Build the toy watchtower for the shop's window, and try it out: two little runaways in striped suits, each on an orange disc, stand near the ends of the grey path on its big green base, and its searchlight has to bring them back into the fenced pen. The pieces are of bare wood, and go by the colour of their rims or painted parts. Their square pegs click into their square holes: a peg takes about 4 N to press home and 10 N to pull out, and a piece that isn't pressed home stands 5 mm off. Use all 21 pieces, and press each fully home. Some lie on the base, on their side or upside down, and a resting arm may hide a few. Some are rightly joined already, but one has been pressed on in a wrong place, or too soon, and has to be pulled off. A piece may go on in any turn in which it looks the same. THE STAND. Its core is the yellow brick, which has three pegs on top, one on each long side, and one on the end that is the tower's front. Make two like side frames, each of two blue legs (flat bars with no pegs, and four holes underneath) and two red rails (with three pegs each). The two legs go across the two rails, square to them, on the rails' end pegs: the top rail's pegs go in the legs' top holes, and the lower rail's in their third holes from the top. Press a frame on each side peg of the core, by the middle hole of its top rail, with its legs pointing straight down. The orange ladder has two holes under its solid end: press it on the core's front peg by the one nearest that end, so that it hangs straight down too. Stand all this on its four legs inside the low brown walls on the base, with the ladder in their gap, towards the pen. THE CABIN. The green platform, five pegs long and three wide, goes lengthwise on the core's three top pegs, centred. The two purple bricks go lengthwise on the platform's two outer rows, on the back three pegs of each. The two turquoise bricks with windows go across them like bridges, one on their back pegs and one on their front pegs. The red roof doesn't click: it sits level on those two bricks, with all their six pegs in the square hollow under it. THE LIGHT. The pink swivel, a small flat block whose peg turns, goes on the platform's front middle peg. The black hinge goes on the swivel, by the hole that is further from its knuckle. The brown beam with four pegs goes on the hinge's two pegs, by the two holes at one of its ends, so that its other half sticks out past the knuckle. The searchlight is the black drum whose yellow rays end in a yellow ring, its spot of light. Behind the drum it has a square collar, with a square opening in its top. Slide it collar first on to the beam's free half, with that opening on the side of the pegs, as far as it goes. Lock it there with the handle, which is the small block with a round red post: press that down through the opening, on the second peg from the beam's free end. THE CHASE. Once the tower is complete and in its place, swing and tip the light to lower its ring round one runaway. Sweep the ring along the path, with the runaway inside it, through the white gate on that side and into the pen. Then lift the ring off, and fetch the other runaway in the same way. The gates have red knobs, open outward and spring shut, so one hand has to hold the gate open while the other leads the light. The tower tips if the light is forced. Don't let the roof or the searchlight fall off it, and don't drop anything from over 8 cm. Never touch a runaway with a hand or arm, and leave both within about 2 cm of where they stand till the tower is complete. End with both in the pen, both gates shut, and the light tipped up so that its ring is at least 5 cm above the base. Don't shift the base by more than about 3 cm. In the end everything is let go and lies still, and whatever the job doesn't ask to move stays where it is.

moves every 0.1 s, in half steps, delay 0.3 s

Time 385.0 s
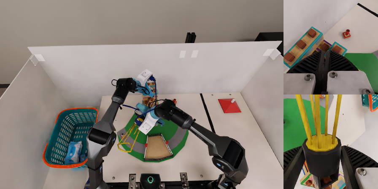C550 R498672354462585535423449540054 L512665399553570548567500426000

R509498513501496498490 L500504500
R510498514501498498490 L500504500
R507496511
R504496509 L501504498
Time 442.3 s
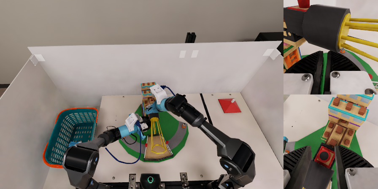C550 R512661366469579553587501550037 L511684355588519544545494411004

R564472500506504501500 L485508483502504504500
R580500512506506501536 L496502491
R588514522506506501536 L500502493
R586522525506504501523 L499502494
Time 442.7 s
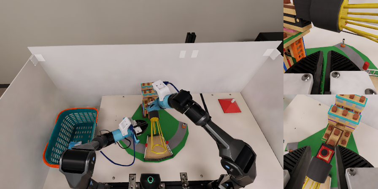C550 R516652364468578554587501550037 L503686351588519544546495411004

R558516517506502501506 L499502494
R554514515506502501500 L499502497
R562516518508502503500
R576520522508504503500
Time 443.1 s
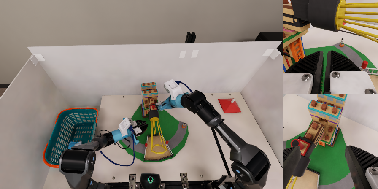C550 R529655368470577556588500547072 L503686350588519543544495411004

R558514517507504504500
R559514516507502504500
R565516517508502503500
R577522520508504503500
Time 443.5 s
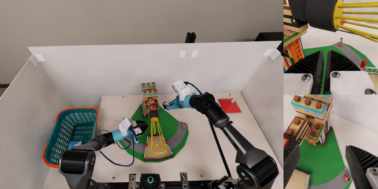C550 R539658371470575559589500545073 L504686350589519542544496410004

R556516516508504503500
R558516517508504503500
R565516517508504503500
R577520520508504503500
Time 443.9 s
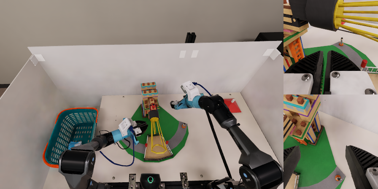C550 R550662374470573561590500544073 L503686350588520542544496410004

R559514516506502501500
R559516516506502501500
R565520517508504503500
R577530520506504501500
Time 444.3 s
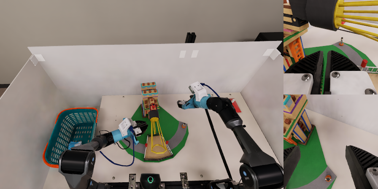C550 R562665377470571564591500542073 L503686350588520542544496410004

R559526516504504500500
R560526517503504502500
R567530518503504502500
R579534521505504503500
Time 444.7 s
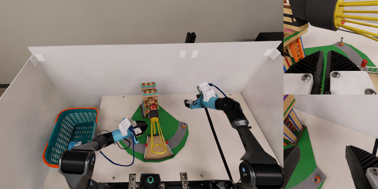C550 R571667380470568567591499541073 L503686350588520542544496410004

R558528513
R558528513503504502500
R564528514
R576534517503504502500
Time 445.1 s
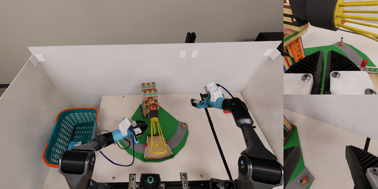C550 R584671383471566570592499540073 L503686350588520542544496410004

R556528512
R554522512502502504500
R559522516504502505500
R571524519505502503500
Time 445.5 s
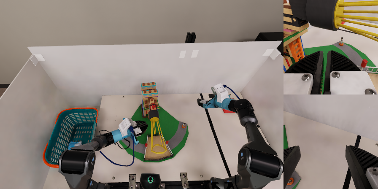C550 R593675386472564572593499537073 L503686350588520542544496410004

R555518513
R553516514505502503500
R560516517505502503500
R573522520506502506500
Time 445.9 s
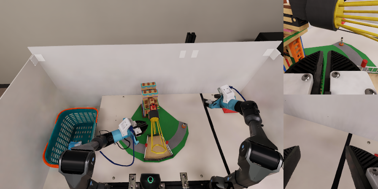C550 R605679389474562574594499535073 L503686350588520542544496410004

R554516512504502505500
R551516513504500505500
R557516515505500503500
R570520520507500504500
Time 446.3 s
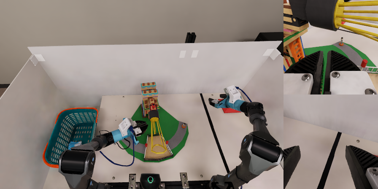C550 R615682392474560576594499533073 L503686350588520542544496410004

R552514511504502505500
R551514513504502505500
R557514515507502504500
R570518520507502504500
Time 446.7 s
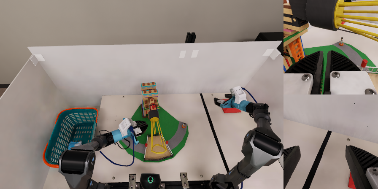C550 R627687395475558578595499531073 L503686350588520542544496410004

R554516512504502505500
R554516512504500505500
R557514515507500504500
R565516517507500504500
